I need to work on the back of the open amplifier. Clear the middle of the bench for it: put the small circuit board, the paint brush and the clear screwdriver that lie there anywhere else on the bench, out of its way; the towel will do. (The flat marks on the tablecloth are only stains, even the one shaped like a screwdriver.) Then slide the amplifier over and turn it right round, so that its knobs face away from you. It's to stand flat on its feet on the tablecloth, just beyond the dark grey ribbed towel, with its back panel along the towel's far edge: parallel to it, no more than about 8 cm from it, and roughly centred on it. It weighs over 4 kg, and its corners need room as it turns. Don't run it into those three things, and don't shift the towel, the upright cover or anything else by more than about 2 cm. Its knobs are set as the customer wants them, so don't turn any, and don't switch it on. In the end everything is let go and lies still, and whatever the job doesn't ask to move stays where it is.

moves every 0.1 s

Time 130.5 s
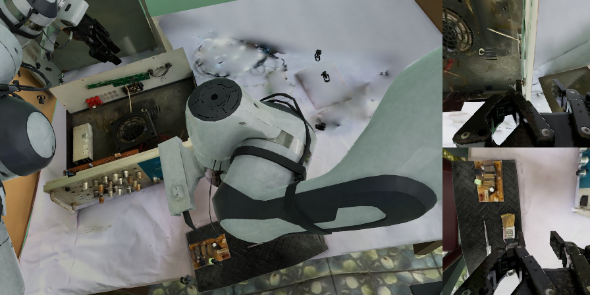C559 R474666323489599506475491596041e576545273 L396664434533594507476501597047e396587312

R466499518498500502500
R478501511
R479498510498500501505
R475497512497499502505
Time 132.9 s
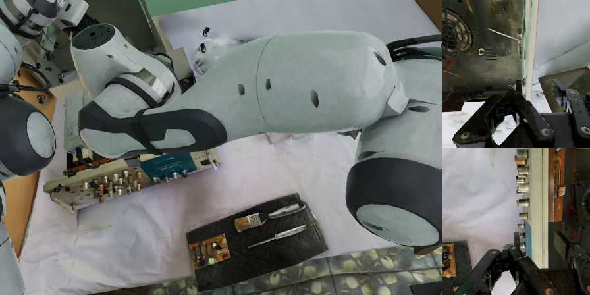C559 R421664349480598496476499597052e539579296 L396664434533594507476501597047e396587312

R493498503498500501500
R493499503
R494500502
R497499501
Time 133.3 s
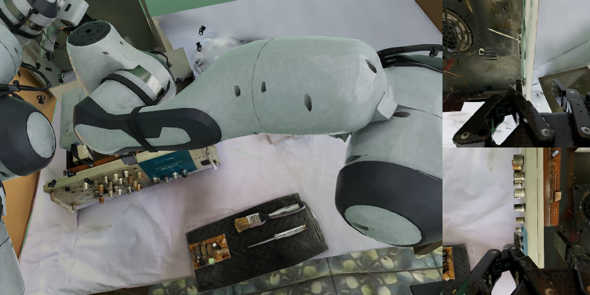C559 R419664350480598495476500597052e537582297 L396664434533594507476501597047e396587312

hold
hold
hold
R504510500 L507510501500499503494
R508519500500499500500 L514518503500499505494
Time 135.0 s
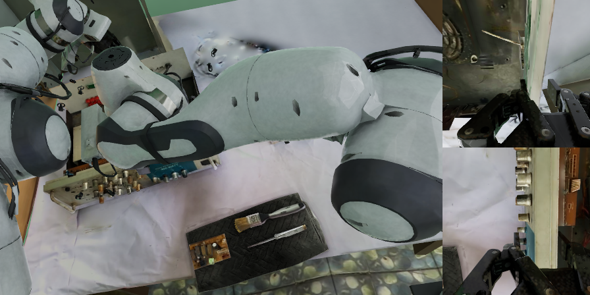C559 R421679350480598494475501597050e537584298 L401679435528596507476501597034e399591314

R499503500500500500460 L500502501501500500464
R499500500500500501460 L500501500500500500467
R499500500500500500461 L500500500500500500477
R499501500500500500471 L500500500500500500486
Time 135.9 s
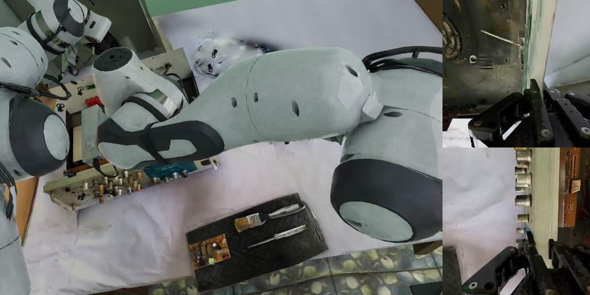C559 R422679350480598494473500596018e537584298 L400679434528596508473500596006e399589313

R511495489500492497490 L484498484500493500493
R515497488501490496490 L479498479500490501493
R516497489501489496490 L477497479500489501494
R519497494502487496490e507488498 L477498481500488501494
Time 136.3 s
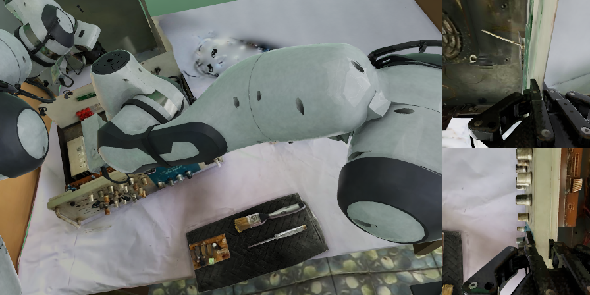C559 R426679346485599493459501591018e538581298 L393679426527596511459501591006e398579308

R524496499503485495490 L477500481500487501493
R523499507502487495490 L479500488501487501494
R522499513502488495490 L480498493501487501494
R521497517502489496490 L482498496501488501494
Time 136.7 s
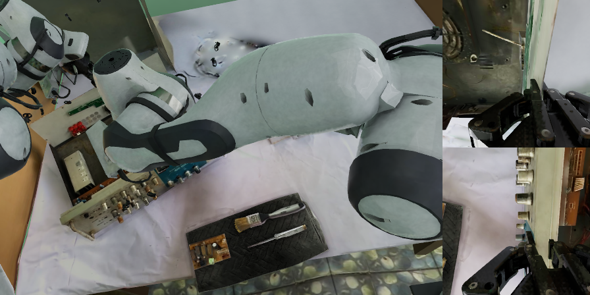C559 R432679347491599493443500582018e540579298 L385679420524596515443502582006e398572303

R524496521503487495490 L483499498501488501493
R523494524503488496490e507497506 L485499500501489501494
R526494527503489495490 L486499501501489501493
R531493534504483495490e508498509 L486499501501490502493
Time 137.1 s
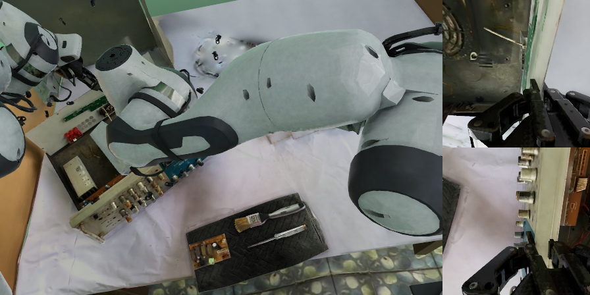C559 R435679351494600495433500574018e540579299 L380679418522596518431502573007e398570301

R532493537503489495490 L486499502501490502493
R530494536504485495490e508499510 L489500502501490501493
R532494540504488495490e509501512 L488499502501490501493
R534494542503489495490 L489499501501490501492
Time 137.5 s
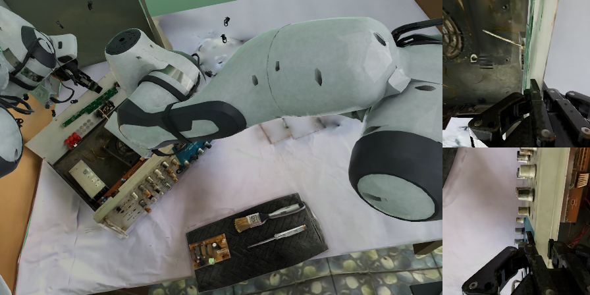C559 R444678363499600499421500562018e542579302 L376679418519596521422502562006e398569300

R519494526502492497490 L491498500501492501493
R508495514503492498490 L491498499501493502494
R510496518503491498490 L490499498501492502494
R515497523503491498490 L493499498501491502494
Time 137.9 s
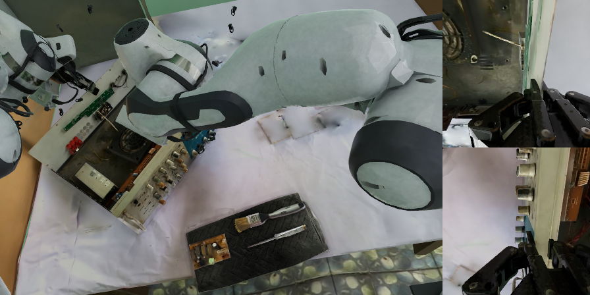C559 R447678370501600501414500552018e543580304 L374679416516596523415501553006e399568299

R516499526503491497490 L494498498501490501494
R516499525503492497490 L495497496500491501494
R518500528504489497490 L495498495500491501493
R521501533505490497490 L497498494500491501493
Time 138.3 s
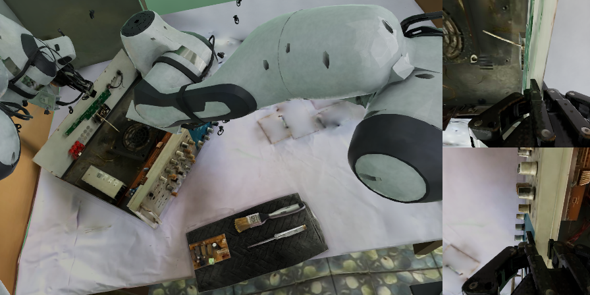C559 R451678378503600504408501540018e544581306 L372679414512596524409501541006e401566297

R519502528504492498490 L499498494501491501493
R517500523504491498490 L499497492501491501494
R519498526505488498490 L500496490500490501494
R524496530505489499490 L503496489500490501493
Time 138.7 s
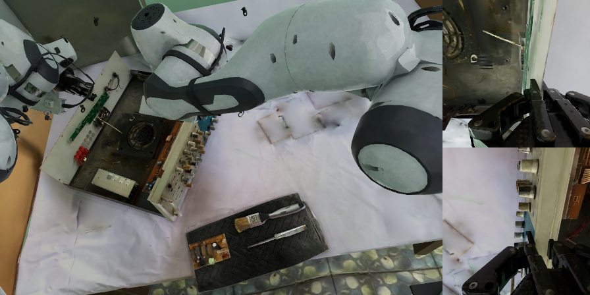C559 R456678385503600509404500527018e546581308 L373678410509596525404501528006e403563295

R522497526504492499490 L505497490500490501493
R518499521504491498490 L505499489501490501494
R516501519504491498490 L504499487500491501494
R520498524505487498490 L507499485500490501493
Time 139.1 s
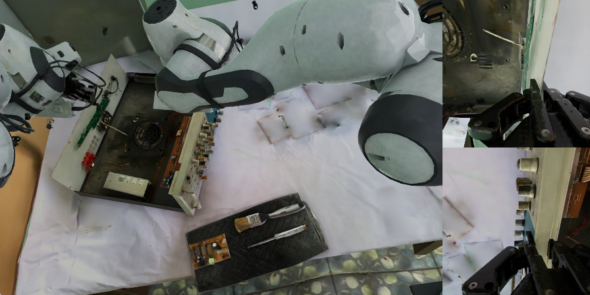C559 R460678390503599511401501516018e549579310 L375678405505596526401501515007e406559291

R524497529506489499490e512492504 L510497484500490501493
R526496532506488500490 L513496484500491501493
R525493531506487500490e514491504 L513496484500491501493
R527492534507488501490 L517496485500491500493
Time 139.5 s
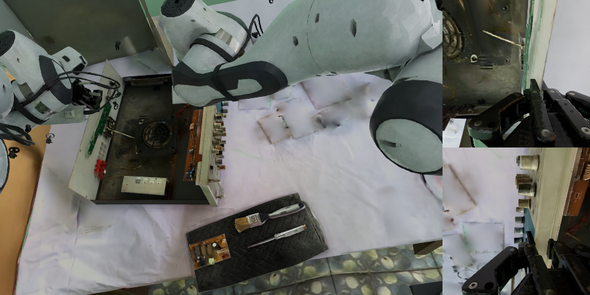C559 R467678398501599516400500501018e552577311 L380678398501596526400501501006e409556286

R524490524505491499490e513491503 L514495485500491501493
R521489524506490500490 L513496486500491501493
R519490521504491500490 L513496486500490501494
R517488520504491500490 L511496486501491501494
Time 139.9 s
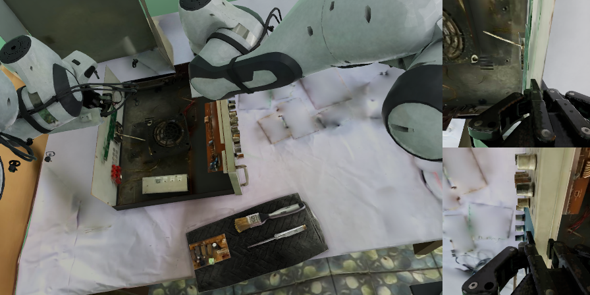C559 R472677404498598520401501488018e556575313 L386677392497597526401501487006e412552281

R517486521505488500490e513491501 L513497486501491501494
R521487525506489501490 L519497487501491501493
R525483532507482502490e520489504 L523498486500491500493
R526486533506488503490 L527497489500492499493
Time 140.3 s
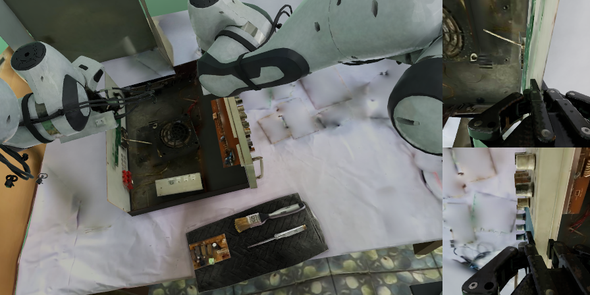C559 R476678408497598522402502478018e558574314 L391677386493597525404500474007e414550276

R521483530506485502490e518493506 L519495492500493500493
R520484531506491505490 L520494495500495500493
R511488514503498500490 L505497497500497501494
R499492504502498500490 L493500497500498501494
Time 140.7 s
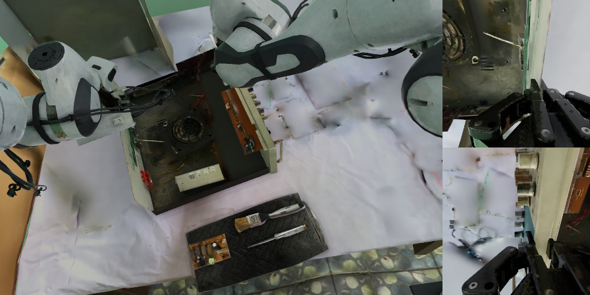C559 R481677415491596525406500466018e562574316 L400677383492597524406501467006e415549273

R501495507503498500490 L495499498500498501494
R506495511503497500490 L502498501501497501494
R507495513503497500490 L504498500501497501494
R508493513503497500490 L504497500
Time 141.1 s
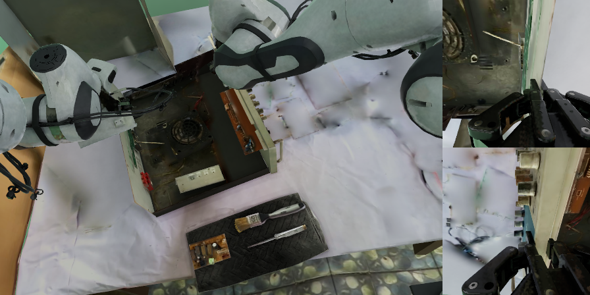C559 R480677416490596526407500463018e562574316 L400678383491597524407500464006e415549273

R509492514503497500490 L506496499501498501493
R508493512502498500490 L504496499500497501494
R505493509 L501497499
R504495508 L498497501
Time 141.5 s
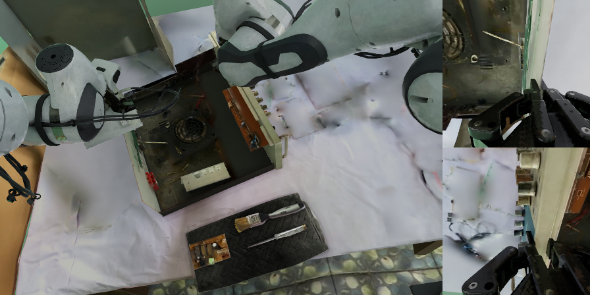C559 R481677417489596526408500461018e563574317 L402677382490597524408500461006e416548272

R503496507 L497497502
R503496507 L497497502
R500500500500500500490 L500500500
hold
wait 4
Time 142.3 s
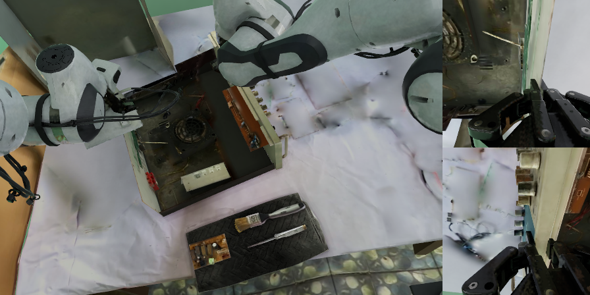C559 R481677417489596526408500461018e563574317 L402677382490597524408500461006e416548272

hold
hold
R501500502 L502500500
R502499504501501500490 L504500499500501499494
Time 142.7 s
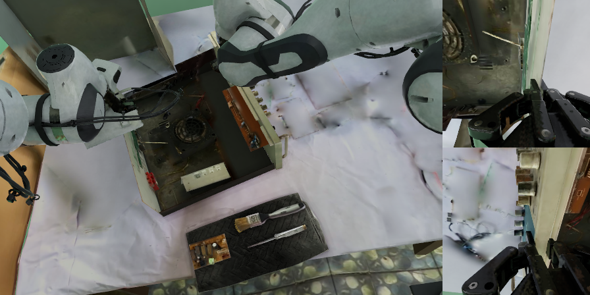C559 R481677417489596526408500461018e563574317 L402677382489597524408500461006e416548272

R504497510502498500490 L509500498500498499494
R506497516503496500490 L514500496500496499494
R508498522503493501490 L520500495500494499493
R510496528504491502490e509508511 L525497496500491499493
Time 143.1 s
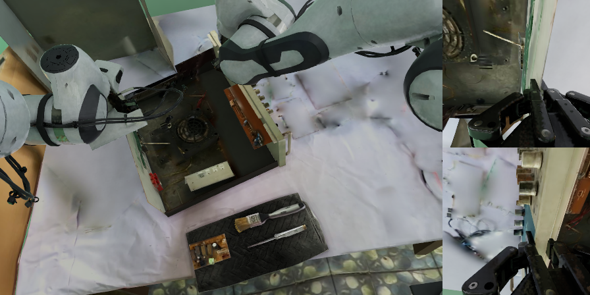C559 R483677420488596526411501455018e564575318 L405677380489597523411500455006e417548271

R511494534505491503490 L530497495500491500493
R508497527504492502490 L524499496500493500494
R502499519503492502490 L516500496499493500494
R502500520503491502490 L517500496499492500494
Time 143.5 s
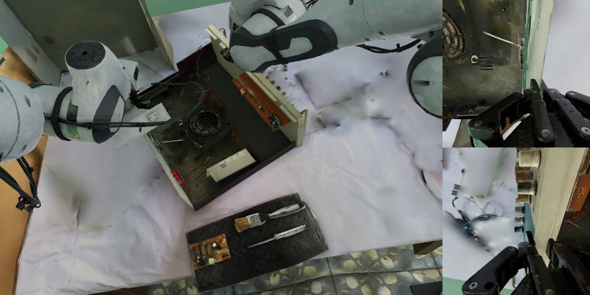C559 R486677429482594528417501444018e568579323 L415677378487597521417500444006e419548270

R503500523504491503490 L522500496500491500494
R504500523504491503490 L524500496500492500494
R502500522503491503490 L523500496500492500494
R501499522503490502490e506516511 L522498497499491500494
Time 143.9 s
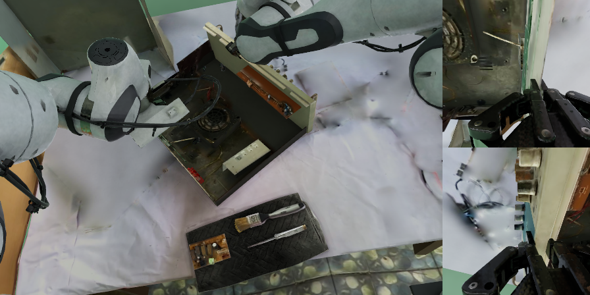C559 R487676436476593528425500434018e570583327 L424677376484597518425500433006e422548269

R499499526503488503490 L526498497500490500493
R499497523503490503490 L526498496500490500494
R496497519503489503490 L524499494499490500494
R495496518503489503490 L524499494499490500494
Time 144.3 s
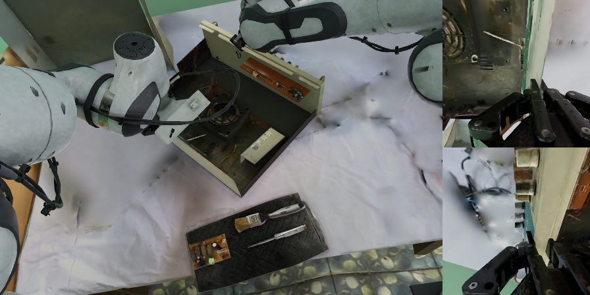C559 R487676443470592527434501425018e573589331 L433677374481597515437500423007e425549268

R491494521504483504490e503526512 L528498493499489499493
R489494524503485506490e502532514 L534497493501489499493
R487493525504482507490 L543497487501483498493e512502496
R493495517504486504480 L550498482499485499493
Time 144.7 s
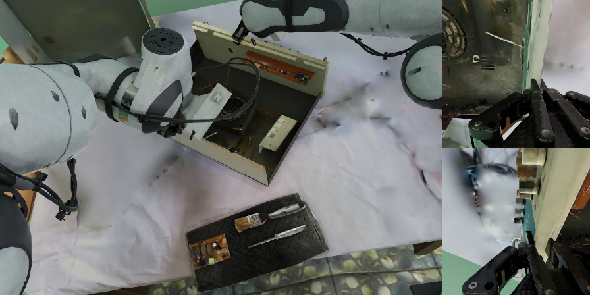C559 R485676449460589523451501413018e574598335 L446676371480597513452501412006e429549267

R491495502502488503481 L532502482498488499494
R488494497501488503481 L522500482498489499494
R487496494502487504481 L528498478499488499494
R488498492501488504490 L533499477499489499493
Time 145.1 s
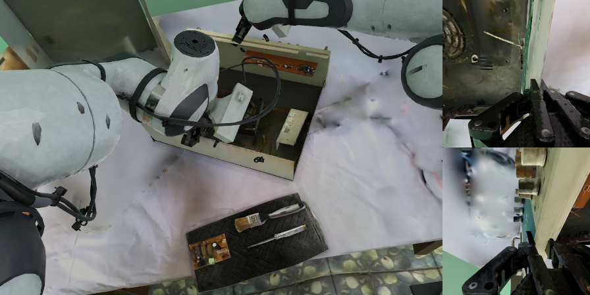C559 R482676447455588516466500406018e575602337 L457677364478597508468501405006e432550265

R487499490502488503490 L530500478499490499494
R484497487502487504490e502502501 L527500477499490499494
R482498485501486505490 L525501476499490499494
R484498484500490503490 L524499478499490499494
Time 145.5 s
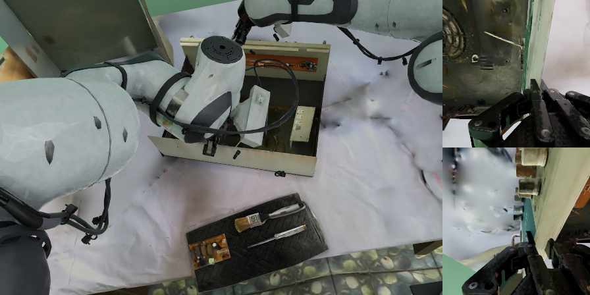C559 R479675442450586509482500402018e576602337 L467677356477597505483501401006e435550263

R480500482501489503490 L522498477498491499494
R481501482501491502490 L520498479499491499494
R480499482500491502490 L516498481499492499494
R479497482500491502490 L515498481499492499494
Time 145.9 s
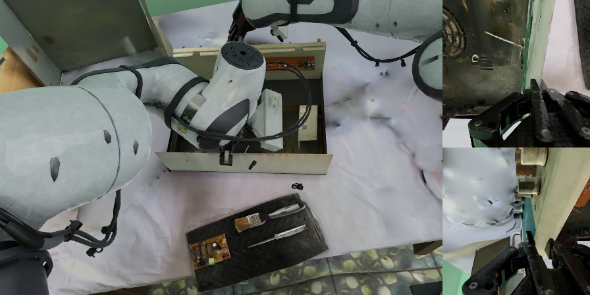C559 R475675437448585504493500400018e577602337 L474677349477597502496502400006e436549261

R475498480500490503490e491502498 L512499481498493499494
R470498478500490503490 L510500479498493499494
R467496477501489503490e486503497 L507499479498493499494
R464497476500491503490 L505498479498493499494
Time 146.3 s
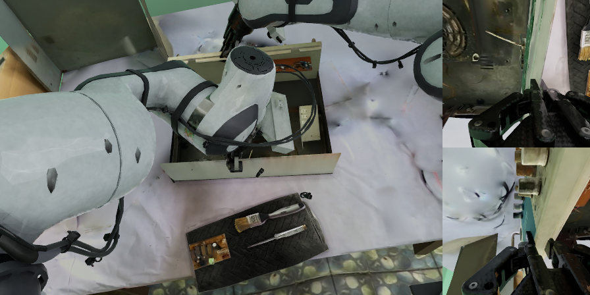C559 R472675432447585499501499400018e576602337 L478677345478597501506502400006e435549260

R461495475501489503490e481503496 L502498479498494500494
R454493471502487503490e477504495 L500498476497494500493
R451494471500490503490 L498499476497494500493
R472496484500495502490 L498498489499495499494
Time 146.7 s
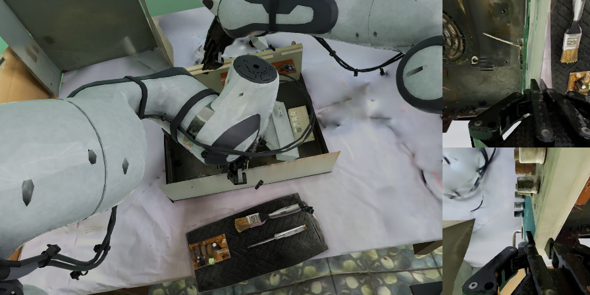C559 R458675422446584493514500401018e570604335 L478677336477597497515500401006e432547258

R486497489499495502490 L500499493500497498494
R480498484500494501490 L500499490500496499494
R475500482499494501490 L498500488499496499494
R475498484500496501490 L497500490499496500494
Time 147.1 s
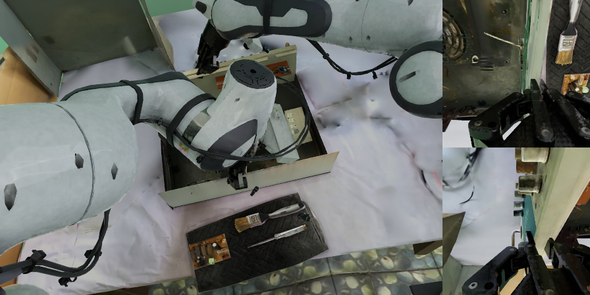C559 R455675418446584489520500402018e567605335 L478677334478598496521501402006e430546257

R478500487500496502490e486507496 L498499493499497500494
R476499486500495502490 L498498492499497500494
R480499489499497501490 L499499495
R486497493 L500498498499499499494
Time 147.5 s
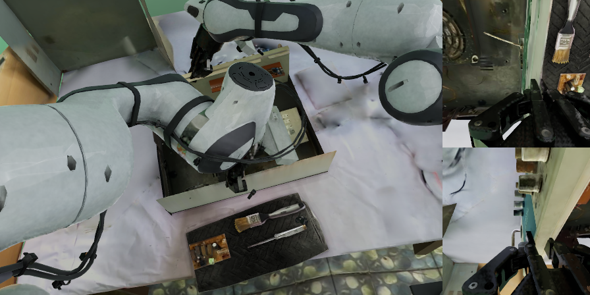C559 R450675415447584487524500403018e564607334 L477677332478597495525501403006e429546257

R486499492499498501490 L501498498
R485497492 L501497498499498499494
R485495492500498502490 L501496498
R483493491500497501490e488505496 L500496497
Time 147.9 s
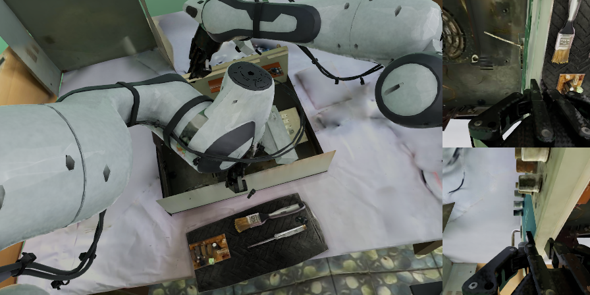C559 R449675414447584486526500403018e563608333 L477677331478597494526500404006e429546257

R483493491 L500496497
R488495494 L501497499
R492492497e498498499 L502497501
R492493497 L502497501
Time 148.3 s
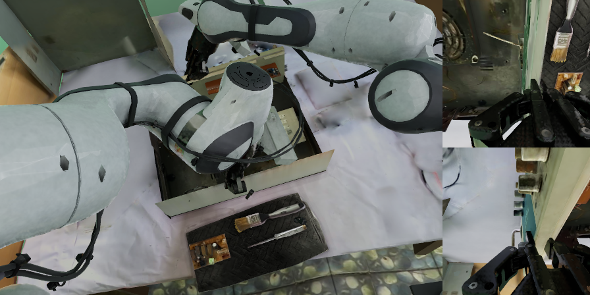C559 R447675413447584485527500404018e560610332 L476676330478597494527500404006e428546257

R500500500500500500490 L500500500500500500494
hold
hold
hold
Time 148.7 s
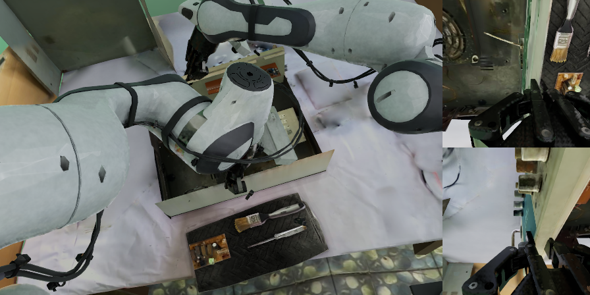C559 R447675413447584485527500404018e560610332 L476676330478597494527500404006e428546257

hold
hold
hold
hold
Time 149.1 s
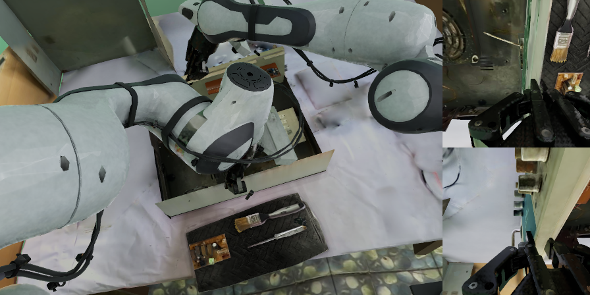C559 R447675413447584485527500404018e561610332 L476676330478597494527500404006e428546257

R500499500500500500531 L500499500500500500534
R500499500500500500531 L500499500500500500534
R500499500500500500531 L500499500500500500533
R498502498500499500522 L501501499500501500524
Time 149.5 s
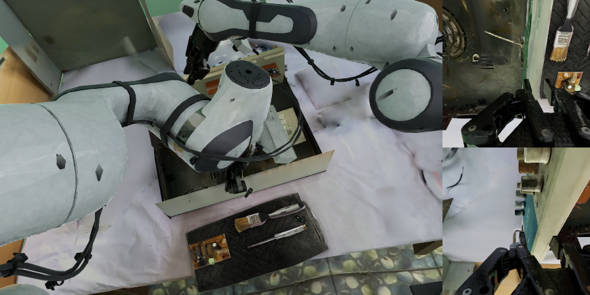C559 R448674414447584485527500404042e561608333 L476676331478597494527500404029e427545256

R504493498500499500512 L501490499500501500515
R512481502 L501478500500500500506
R523465497 L492460497
R528460489 L483454495
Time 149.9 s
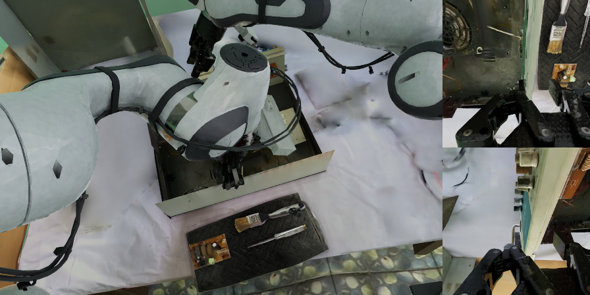C559 R454664414447584486527500404050e568600333 L474664330478597493527500404040e419544255

R529461476 L472456491
R527465469 L467462489
R520474470 L472472490
R515479478 L479477493
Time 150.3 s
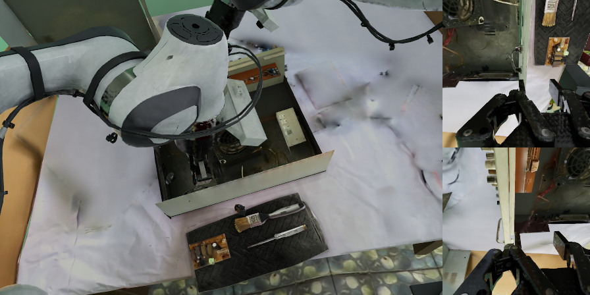C559 R465650404448584485527500404050e583581329 L462649326478597493527499404039e399542250

R506491490 L491490497
R500499496 L499499498e502499494
R496502500 L503504499e507499495
R497500500 L503503499
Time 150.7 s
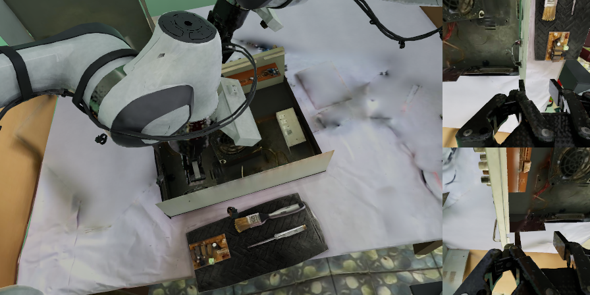C559 R466649403447584485527500404050e585578328 L460647325477597494527500404039e397542248

R498499500
R498499500
R498499499
R498499499
R498499499
R498499499
R498500499
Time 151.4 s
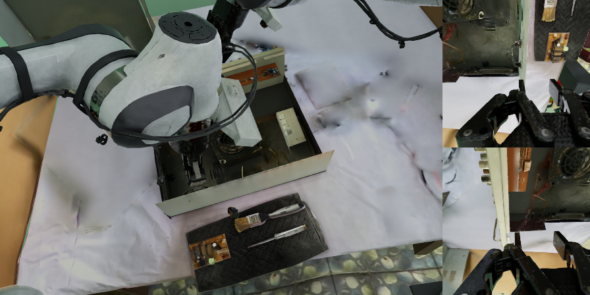C559 R466649402447584485527500404050e585578328 L461647325478597494527500404039e397542248

hold
hold
hold
hold
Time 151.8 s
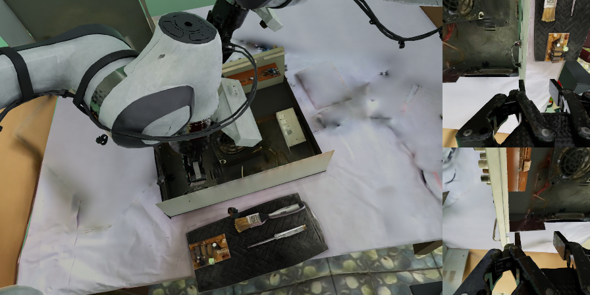C559 R466649402447584485527500404050e585578328 L461648325478597494527500404039e397542248

hold
hold
hold
hold
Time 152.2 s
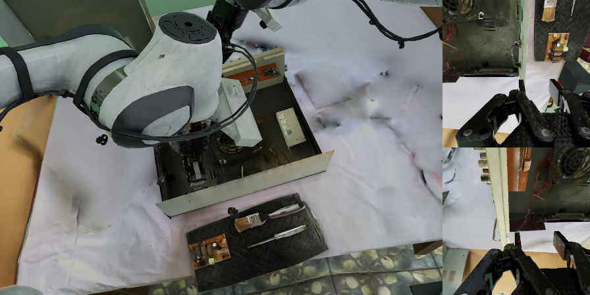C559 R466649402447584485527500404050e585578328 L461648325478597494527500404039e397542248

hold
hold
hold
hold
